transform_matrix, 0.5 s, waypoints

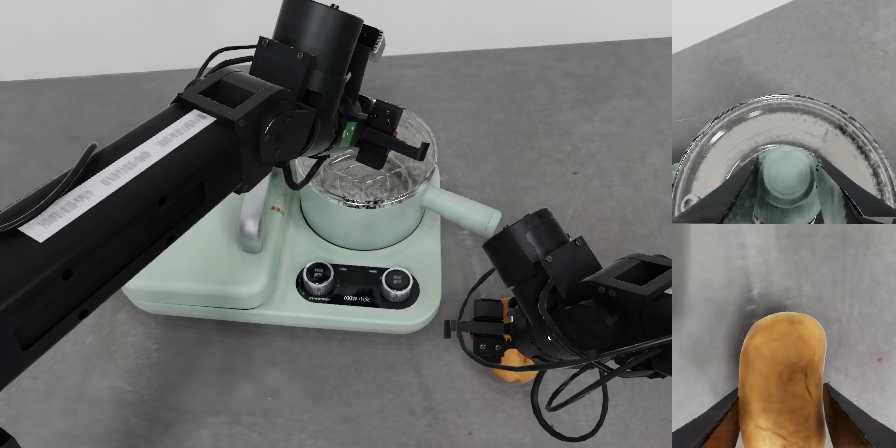R 321 -198 35, 36 -5 -93, -16 -99 0, 44. L 511 -55 183, 63 -45 -64, -58 -82 1, 30. Camera 73 16 607, 59 -5 -81, -9 -100 0
right matrix: 0.919 -0.156 0.361 0.321 -0.147 -0.988 -0.054 -0.198 0.365 -0.003 -0.931 0.035; gripper: 0.044
left matrix: 0.524 -0.576 0.627 0.511 -0.361 -0.817 -0.449 -0.055 0.772 0.009 -0.636 0.183; gripper: 0.030

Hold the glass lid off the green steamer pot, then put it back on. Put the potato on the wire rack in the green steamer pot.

right matrix: 0.920 -0.146 0.363 0.322 -0.136 -0.989 -0.054 -0.199 0.367 0.001 -0.930 0.070; gripper: 0.000
left matrix: 0.539 -0.549 0.639 0.516 -0.349 -0.836 -0.424 -0.057 0.766 0.005 -0.642 0.203; gripper: 0.000
